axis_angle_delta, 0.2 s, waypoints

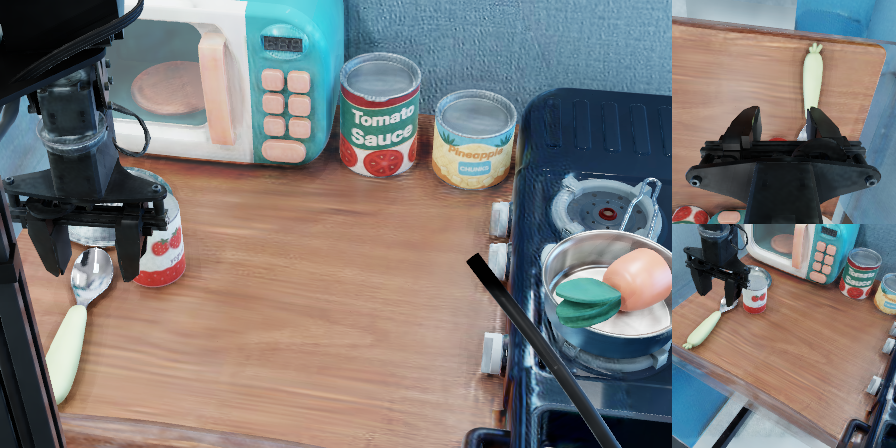R 251 104 108, -2 0 -100, -16 99 1, 37. Camera -208 -164 590, 72 17 -67, 23 -97 0

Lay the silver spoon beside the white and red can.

position: 0.1 -0.7 0.7; rotation: 0.43 -0.38 -0.82 1.0; gripper: 3.9
